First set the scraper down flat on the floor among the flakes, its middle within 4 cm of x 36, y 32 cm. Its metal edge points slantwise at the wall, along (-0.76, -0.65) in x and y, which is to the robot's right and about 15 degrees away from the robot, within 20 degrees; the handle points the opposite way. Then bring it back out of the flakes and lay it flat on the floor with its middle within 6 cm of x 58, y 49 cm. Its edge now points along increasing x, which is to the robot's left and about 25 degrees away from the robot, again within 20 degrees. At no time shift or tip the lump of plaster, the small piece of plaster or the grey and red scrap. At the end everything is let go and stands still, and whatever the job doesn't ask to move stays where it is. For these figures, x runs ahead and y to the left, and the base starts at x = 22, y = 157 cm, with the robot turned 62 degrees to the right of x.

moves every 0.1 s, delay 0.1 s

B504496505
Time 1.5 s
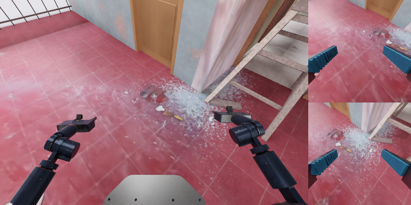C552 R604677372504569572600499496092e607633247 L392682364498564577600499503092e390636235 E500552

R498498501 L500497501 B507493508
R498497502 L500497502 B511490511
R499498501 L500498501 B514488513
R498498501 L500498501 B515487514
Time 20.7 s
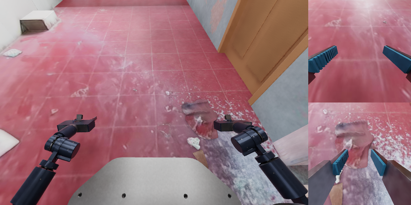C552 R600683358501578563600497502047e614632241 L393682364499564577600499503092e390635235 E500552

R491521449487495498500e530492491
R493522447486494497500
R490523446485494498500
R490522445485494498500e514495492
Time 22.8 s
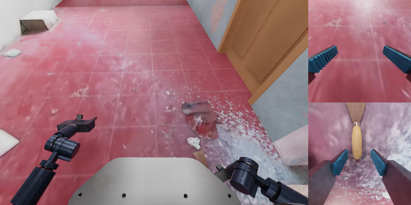C552 R586714283501600500595499531047e629627231 L393682364499564577600499503092e390635235 E500552

R494517501499501500500
R496519501e497501508
R499521500e500500507
R500519500
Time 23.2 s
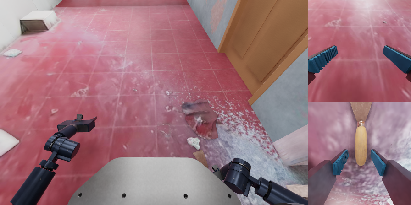C552 R583720283500600499595500530047e627628232 L393682364499564577600499503092e390635235 E500552

R500516500
R500510501
R499504500
R500502500500500500460
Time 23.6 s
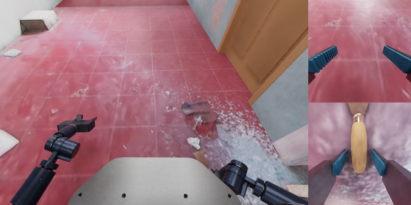C552 R584727283501600499596499530047e626628233 L393682364499564577600499503092e390635235 E500552

R500501500500500500460
R500500500500500500473
R500500500500500500473
R500501500500499500473
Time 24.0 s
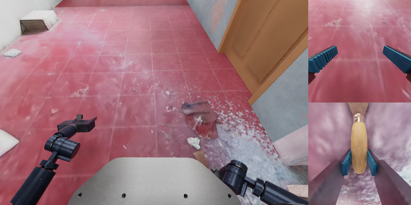C552 R584727283501600499596499530028e626628233 L393682364499564577600499503092e390635235 E500552

R501493498
R502485495
R502476495
R502470495
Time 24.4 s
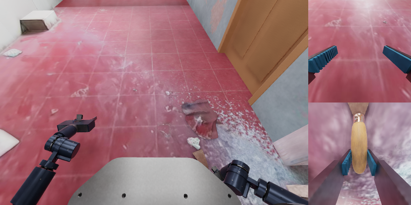C552 R583724283500600499595500531028e627628233 L393682364499564577600499503092e390635235 E500552

R502475497
R501481499e508497502
R501491500
hold
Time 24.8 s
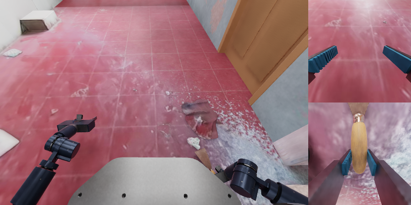C552 R584712281500600499595500531028e630626231 L393682364499564577600499503092e390635235 E500552

hold
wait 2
R503500501500504500490
R505500503500507500490
R511500505500512500490
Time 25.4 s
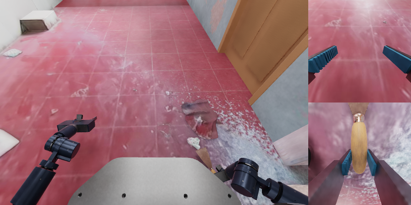C552 R584712282500600500596500527028e631626231 L393682364499564577600499503092e390635235 E500552

R517501507500518500490
R522501509500523500490
R525500511500527500490
R529500512500531500490
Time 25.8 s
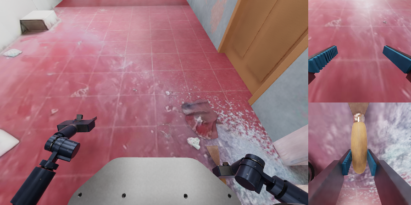C552 R593712285501600499600499496028e632626229 L393682364499564577600499503092e390635235 E500552

R532501513500534500490
R534501515500537500490
R536500516500539500490
R536500516500540500490
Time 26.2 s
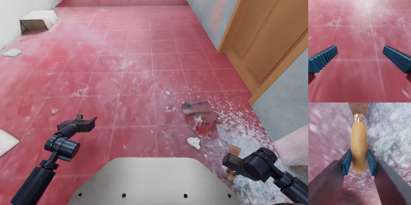C552 R606712290501600499587499451028e632626227 L393682364499564577600499503092e390635235 E500552

R537500517500540500490e490507503
R537500517500539500490e489507507
R536500516500540500490
R534500516501538500490
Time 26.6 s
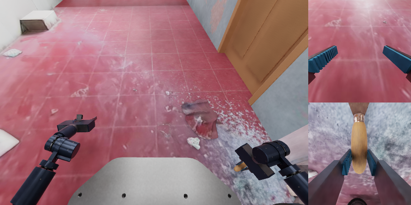C552 R625712298500600499534499406028e629628230 L393682364499564577600499503092e390635235 E500552

R533500516501535500490
R530502514500532500490
R528504513500530500490
R523509512500525500490
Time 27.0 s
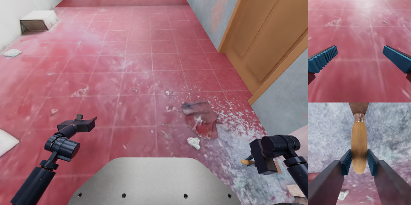C552 R637712303500600499486499401028e628629235 L393682364499564577600499503092e390635235 E500552

R519512510500520500490
R513513507500514500490
R509515505500509500490
R504516503501505500490
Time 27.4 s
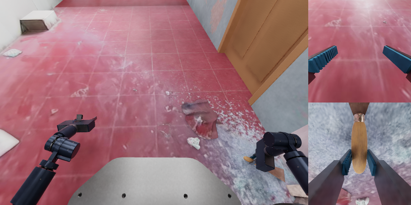C552 R646718307500600498454499411028e627629242 L393682364499564577600499503092e390636235 E500552

R501515501
R500514500
R500513500
R500509500
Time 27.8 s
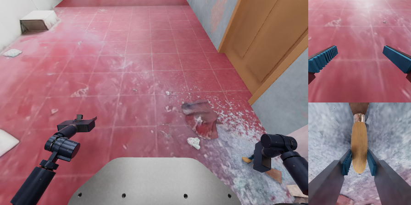C552 R647724307500600499451499413028e626629244 L393682364499564577600499503092e390635235 E500552

R500505501
R500503500500500500533
R500501500500500500533
R500501500500500500523
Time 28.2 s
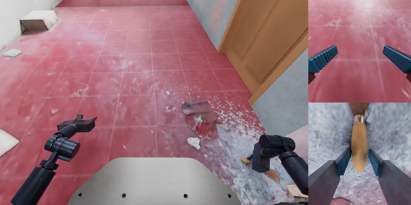C552 R647726307500600499451499413048e626629244 L393682364499564577600499503092e390635235 E500552

hold
hold
hold
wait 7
R500500500500500500460
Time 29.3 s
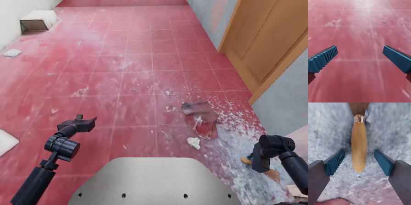C552 R647726307500600499451499413061e626629244 L393682364499564577600499503092e390636235 E500552

R501500500500500500460
R501500500499500500460
R500500501500500500473
R500500501500500500473
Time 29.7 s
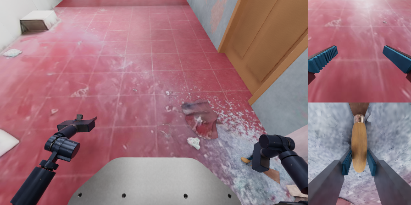C552 R647726308500600499451499413028e626629245 L393682364499564577600499503092e390636235 E500552

R500500500500500500473
R500493500
R500485500
R500477499
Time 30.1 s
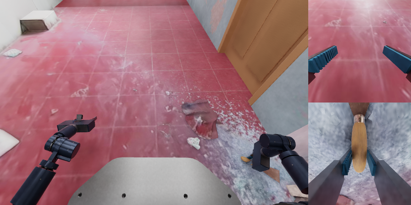C552 R647724308500600500452500413028e626629244 L393682364499564577600499503092e390635235 E500552

R500470499
R500475499
R500482499
R500491499
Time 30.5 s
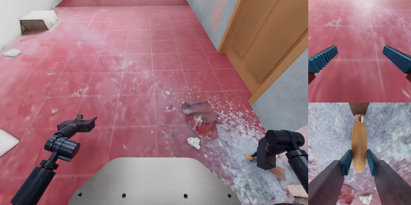C552 R646714308500600500452500412028e627628242 L393682364499564577600499503092e390635235 E500552

hold
hold
hold
R498501499499496500490
R496501500500493500490
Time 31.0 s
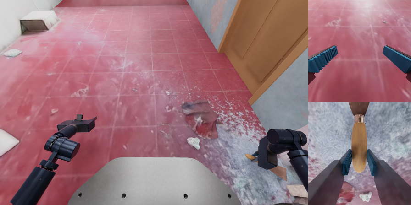C552 R646711308500600500453500412028e628628242 L393682364499564577600499503092e390635235 E500552

R492500500500486500490
R488500499500479499490
R484501499500474499490
R482501498500470500490
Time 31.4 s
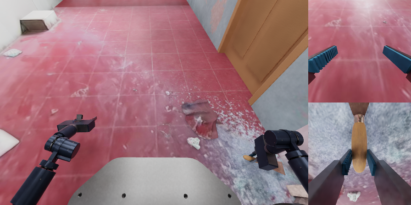C552 R643711308501600499471500404028e628628241 L393682364499564577600499503092e390635235 E500552

R480500498500465500490
R477501498500462500490
R476501498500461500490
R475501498500459499490
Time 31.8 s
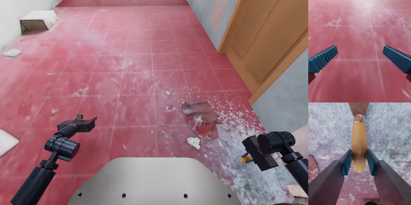C552 R633711307501600500533500405028e630627239 L393682364499564577600499503092e390635235 E500552

R475501498500458499490
R476501498500458500490
R476505499500460500490
R477508499500462499490e497501503
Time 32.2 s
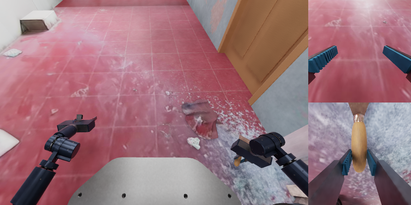C552 R623711307501600500579499439028e632626239 L393682364499564577600499503092e390635235 E500552

R479510499500465500490e496501503
R480512499500468500490
R484512498500474500490
R487511499500478500490
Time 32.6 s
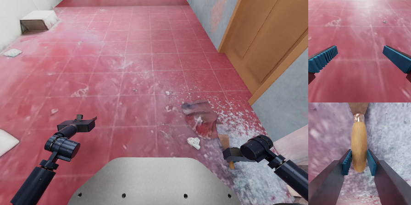C552 R612716306501600501600499496028e632625241 L393682364499564577600499503092e390635235 E500552

R491508500500485500490
R494506500501491500490e512492510
R497503500500495500490e512492508
hold
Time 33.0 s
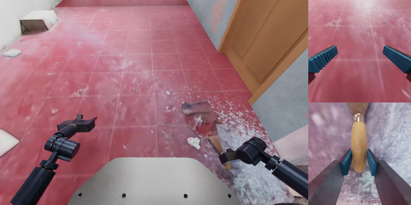C552 R608720306500600501599500516028e634624243 L393682364499564577600499503092e390635235 E500552

hold
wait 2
R500503500
R500505501501500500490
R500508501
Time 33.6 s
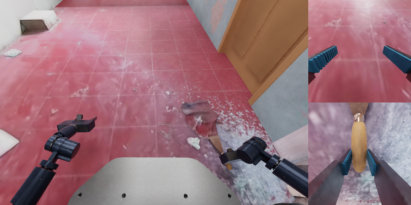C552 R609720306501600501599499517028e635623244 L393682364499564577600499503092e390635235 E500552

R501511501e507494507
R500511501e508493510
R502510501
R500509500
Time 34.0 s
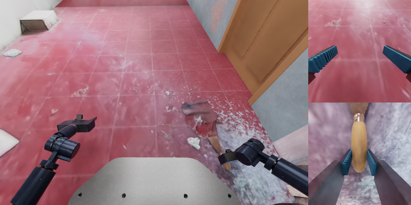C552 R609724306500600502599499517028e636622246 L393682364499564577600499503092e390635235 E500552

R499506500
R500503500e505496505
Re506496504
hold
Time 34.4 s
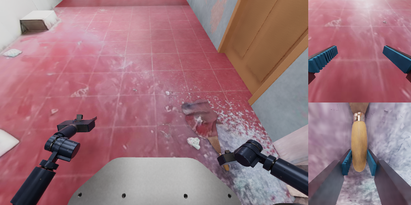C552 R609727306500600501599499517028e636621247 L393682364499564577600499503092e390635235 E500552

hold
hold
R500500500500500500518
R500500501500501500518
R500501500500501500511
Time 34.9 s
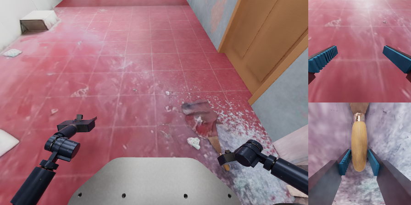C552 R609726306500600502599499517040e636621247 L393682364499564577600499503092e390635235 E500552

hold
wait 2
R500492500
R500483500
R500471500
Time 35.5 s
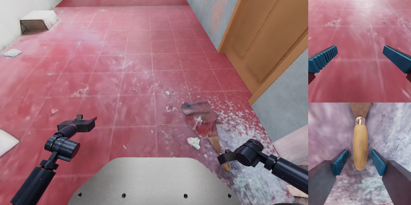C552 R609724307500600502599500517046e638620247 L393682364499564577600499503092e390635235 E500552

R500461500
R501458500e520486502
R502458500e519485504
R502468500
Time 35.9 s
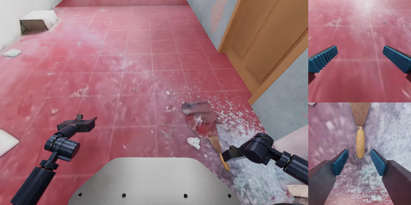C552 R608709307500600502599500516046e643617247 L393682364499564577600499503092e390635235 E500552

R501478500
R501489500
hold
hold
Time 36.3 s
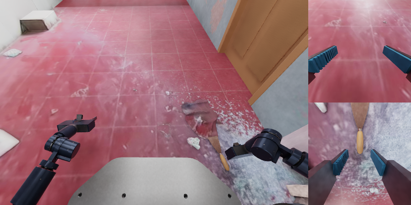C552 R609699307500600502599500517046e647614248 L393682364499564577600499503092e390635235 E500552

hold
hold
hold
hold
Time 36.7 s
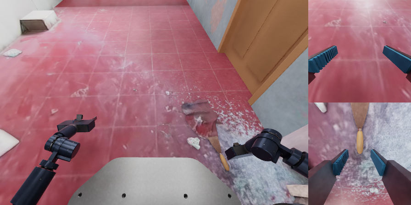C552 R609699307500600502599500517046e647614248 L393682364499564577600499503092e390635235 E500552

hold
hold
hold
hold
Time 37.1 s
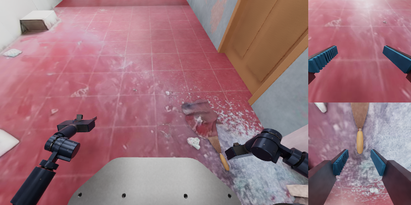C552 R609699307500600502599500517046e647614248 L393682364499564577600499503092e390635235 E500552

hold
hold
hold
hold
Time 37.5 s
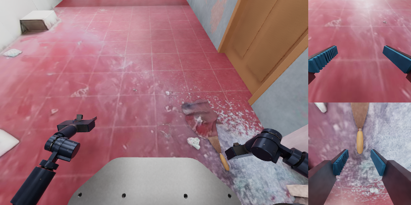C552 R609699307500600502599500517046e647614248 L393682364499564577600499503092e390635235 E500552

done
